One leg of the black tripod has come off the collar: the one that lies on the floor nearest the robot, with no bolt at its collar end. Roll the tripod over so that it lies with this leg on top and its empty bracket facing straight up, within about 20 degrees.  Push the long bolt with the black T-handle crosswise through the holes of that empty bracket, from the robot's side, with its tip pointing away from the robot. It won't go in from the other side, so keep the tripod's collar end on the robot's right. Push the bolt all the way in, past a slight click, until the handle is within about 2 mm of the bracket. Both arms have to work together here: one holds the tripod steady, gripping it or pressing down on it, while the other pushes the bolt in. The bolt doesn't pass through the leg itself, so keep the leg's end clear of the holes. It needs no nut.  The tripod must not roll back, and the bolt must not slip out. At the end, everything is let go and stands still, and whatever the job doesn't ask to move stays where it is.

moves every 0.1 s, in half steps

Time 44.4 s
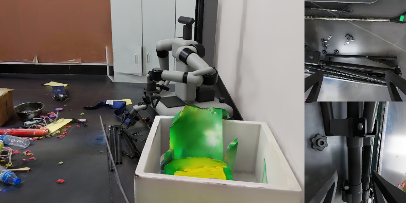C521 R449721701445572458428434480047e522655789 L498665666500600505537505407089e577610632

R474520478
R478512479
R484506486
R488504491
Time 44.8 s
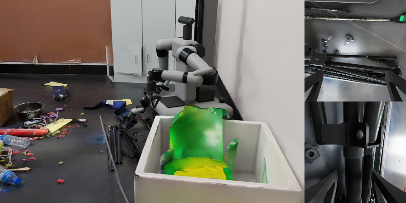C521 R446724698445572457428433480047e520656784 L498665666500600505537505407089e577610632

R493498495497500501460
R494496498497500501460
R496496499498500499467
R496496499500500500478
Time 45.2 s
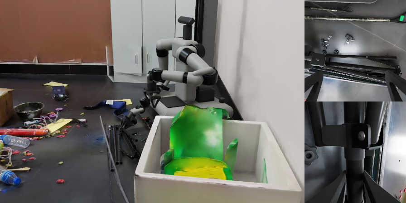C521 R446724697445572457428433481022e520656783 L498665666500600505537505407089e577610632

R496496499500500500478
R496496499497500501478
R494490498502498490490
R491484495507498481490
R488476493511496470490
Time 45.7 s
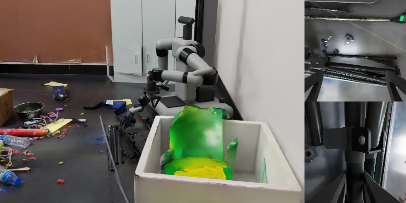C521 R445724698453579460422442478022e517655783 L498665666500600505537505407089e577610632

R487472495514498462490
R493472491517496455490
R492472486518496451490
R493474485517496449490
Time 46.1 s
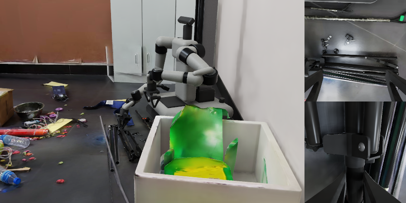C521 R446723699484595473408476470022e506649778 L498665666500600505537505407089e577610632

R495476485517496447490
R499482487519496447490
R496484488519498449490
R505488487515498454490
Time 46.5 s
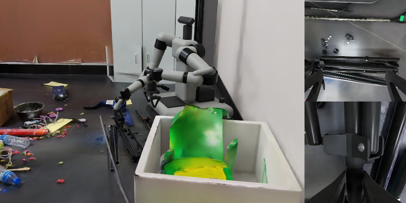C521 R446722699521597487406516469022e495640765 L498665666500600505537505407089e577610632

R509490488513496458490
R510492491509496469490
R512492491508496477490
R505492491504498489514
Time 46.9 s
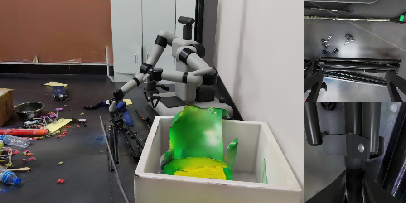C521 R447723699540592495412537471022e489630751 L498665666500600505537505407089e577610632

R504492489500498496513
R498494495498498499512
hold
R498496499
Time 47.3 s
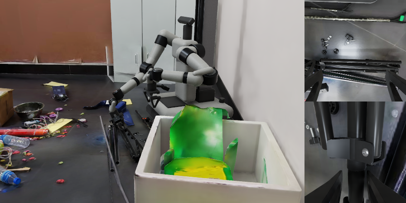C521 R448722698541591495412538470033e489629750 L498665666500600505537505407089e577610632

hold
hold
R505492504494498517513
R512488509487498536513
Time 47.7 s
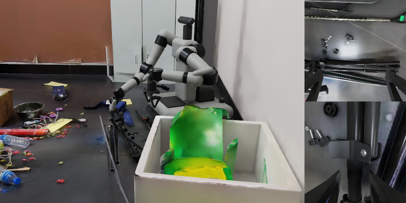C521 R447719695532594492410528467042e490632756 L498665666500600505537505407089e577610632

R514502520482498555511e530560650
R516526538479502563505e547556634
R508530535478502571500
R503524516474502576500
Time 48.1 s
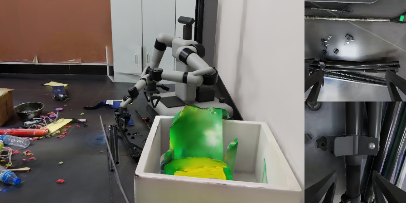C521 R446720698484595475409476467049e499643779 L498665666500600505537505407089e577610632

R500520504474500571500
R502518501476498566500
R498512499482498549500
R498506495487498536500
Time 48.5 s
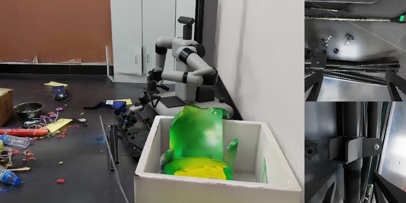C521 R446722697447575461429436473049e510650785 L498665666500600505537505407089e577610632

R500502496494500517500
R499498497
hold
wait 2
R498502506
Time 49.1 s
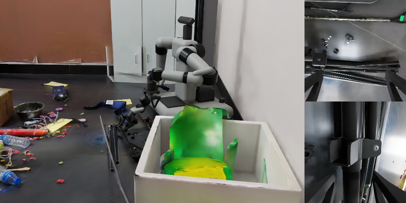C521 R445722697443572460432431474049e512651785 L498665666500600505537505407089e577610632

R497504514500506500500
R498504510500504500460
R503502503498502499460
R502500501498500499464
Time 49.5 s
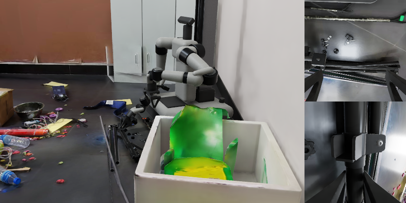C521 R445723698443572461431432475022e512652785 L498665666500600505537505407089e577610632

R500498500500500500478
R498496499499500502478
R500498500500500500478
R495488496502500488490
R490476492506500477490
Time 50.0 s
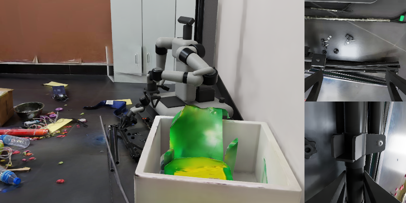C521 R445723699447576463427437474022e511651784 L498665666500600505537505407089e577610632

R490476492511498464490
R487476489513498458490
R491482484516496451490
R494486481518496445490
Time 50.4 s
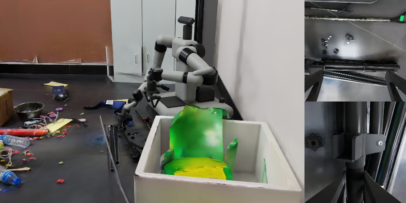C521 R446723699478594474411470467022e501645780 L498665666500600505537505407089e577610632

R498490482518498445490
R497494484518498445490
R506498485517496449490
R509500486515496454490
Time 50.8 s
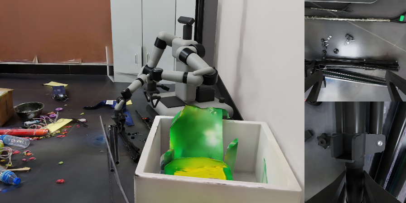C521 R446724699515598488407510466022e492637767 L498665666500600505537505407089e577610632

R511500487511496466490
R511498487507496475490
R509496488503498486514
R505494487500498496513
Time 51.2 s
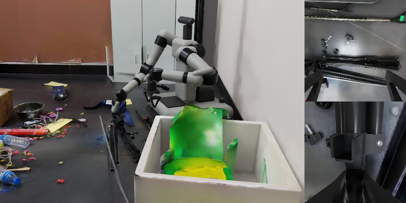C521 R448725698530595493410526466027e489632757 L498665666500600505537505407089e577610632

R503494492498498499512
R500496496
hold
hold
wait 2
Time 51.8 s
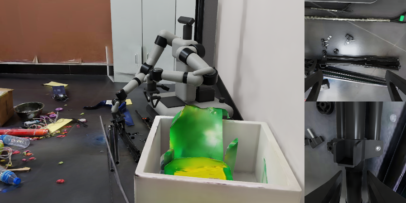C521 R448724697530595492410526465033e489632757 L498665666500600505537505407089e577611632

hold
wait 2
R492476504503500510500 L487518495505484498500
R485454505506502519500 L473536488511468493500
R510452489504484529506 L456558480519448490500e481530510
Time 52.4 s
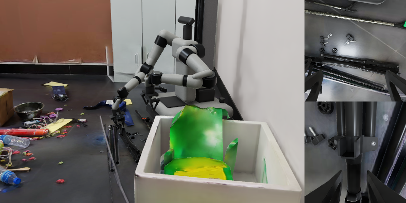C521 R447718696521598495409518464035e489632761 L496671665503599511552508415089e576615633

R538462478505468534506 L444566477521438489500e477528511
R568478465503456533510 L435564474521434490493
R575484457501452532507 L434564476520436492493
R577492458499450519500 L438570484522436491494e468542522
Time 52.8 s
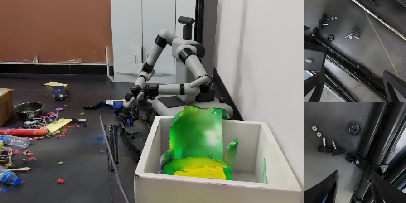C521 R460714689503600500420503440044e490633766 L486683659503597524582511444082e571622637

R577494452499448508500 L440572484525436490500e465536521
R577494447499446504500 L436566477522436491500
R582490440497444503500 L430562476522434491500
R591494444498442499500 L432566483522434491494
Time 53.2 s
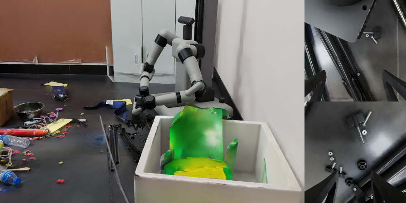C521 R479713678500600500454500411044e491632763 L473701655495591541600507495079e563632643

R588498447500444500500 L435568485522436491494
R559514462499456502500 L446564502519448494500e456532537
R538528473497466501500 L459560519514462497500e464528534
R515536488497478501500 L473544526510476497500
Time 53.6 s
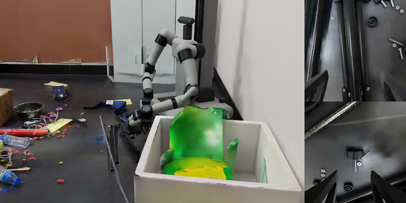C521 R488716672499600500482500402044e492631757 L464713654484586548596501529074e556639650

R506534496500486500500 L484534526507484498500
R508520496498494499500 L493518512503492499500
R510504491 L500512506
R507500492 L501506503
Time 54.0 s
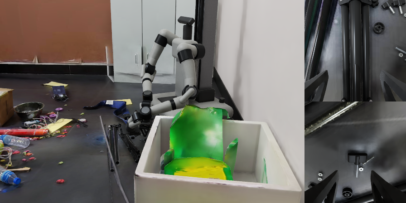C521 R488720673499600501486501401044e493631755 L463716656482585549594500534074e555641653

R507500494 L501504503
R507500494
R507500494
R505500493
R507500494
R506498496
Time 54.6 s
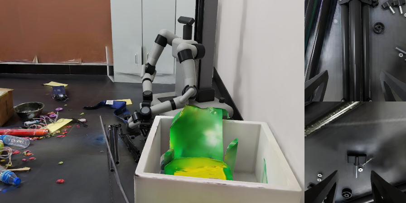C521 R489720672499600501486500401044e493632755 L463716656482585549594500534074e555641653

R504498495
R503500497
R503500497
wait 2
R506508496498502499500 L499518508
R510516497500506500500 L498536516
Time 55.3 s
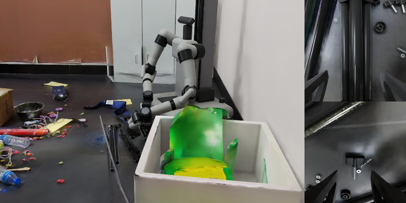C521 R490721671499600499486499401044e493632755 L463719657482586548594499535074e554641654

R512524496500508500496 L497548526
R509528499500506500500 L489544530
R508524501 L487532523
R504518500 L484516515
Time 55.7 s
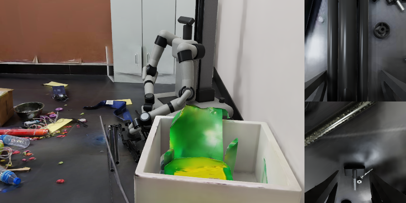C521 R491725671499600499482499402041e496634754 L463729662484586549594498535074e550644658

R503512499 L483500505
R503510499 L490500505
R500506500 L495500502
hold
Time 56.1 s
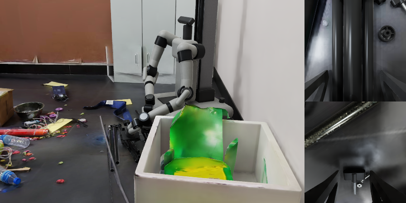C521 R492726671499600499482499402041e496635753 L461729663483585549594499535074e548644659

hold
hold
R499508502500496500500 L497498497499498502496
R499512504502494501500 L493500495
R499516504 L495498496500500500460
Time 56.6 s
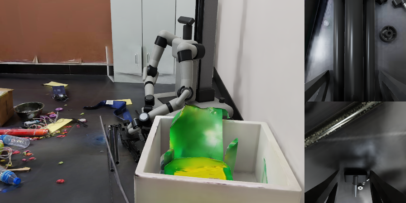C521 R491728672499600500485500401041e497635752 L461729663482585549593500536063e548644659

R500514500 L496498499500500500460
R501510498 L499498497500500500460
R496506499 L501498498500502500460
R496504499498500499460 L499496497500502500460
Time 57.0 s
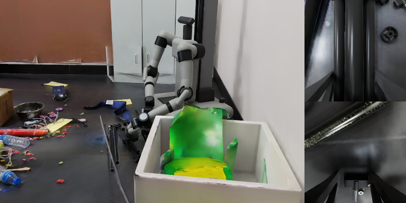C521 R491730671499600500486500401036e497635751 L461729663481585549593500536054e548644659

R496502499498502499460 L500498496500500500460
R499504504501502498469
R500504504503502499469
R500504504503500499469
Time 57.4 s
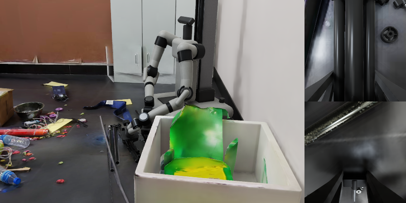C521 R491730671499600499485499401031e497635751 L461729663481585549593500536054e548644659

R499478508
R498454512
R467438537502480501490
R440442563501460503490
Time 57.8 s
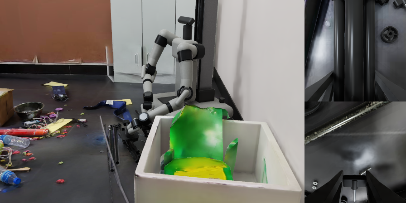C521 R490720673501600497496497400031e492631757 L461729663482585549593500536054e548644659

R419462594505450504490
R414474601505448504490
R422478584501458503490
R431476571499468502490e475460544
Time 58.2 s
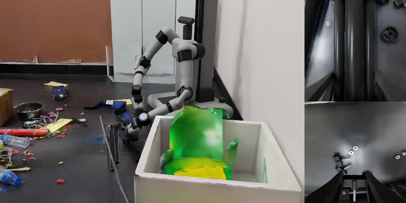C521 R477716691501600500530500404031e483621767 L461729663482585549593500536054e548644659

R449486541499482502490e488480521
R459494513499494502490
R472502496
R476502489
